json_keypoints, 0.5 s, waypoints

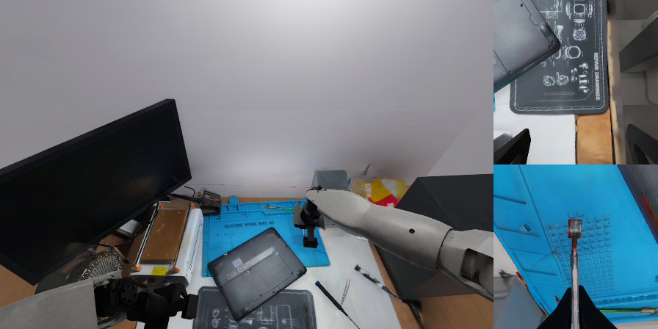R 637 -163 71, 17 -2 -99, 9 100 0, 6. L 310 207 167, 0 -50 -87, -100 1 0, 81. Base. Camera 157 61 875, 71 -1 -71, 0 -100 2
{"right": {"points": [616.8, -161.0, 189.2, 635.5, -176.0, 70.9, 637.7, -150.1, 70.8]}, "left": {"points": [310.2, 267.3, 270.7, 259.3, 207.9, 166.5, 360.7, 207.0, 166.8]}, "base": [0.0, 0.0, 0.000]}

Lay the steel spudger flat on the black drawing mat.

{"right": {"points": [557.1, -149.5, 189.1, 575.8, -161.7, 70.7, 577.8, -141.2, 70.7]}, "left": {"points": [310.3, 267.3, 270.7, 259.0, 208.0, 166.5, 361.2, 207.1, 166.8]}, "base": [0.0, 0.0, -0.001]}
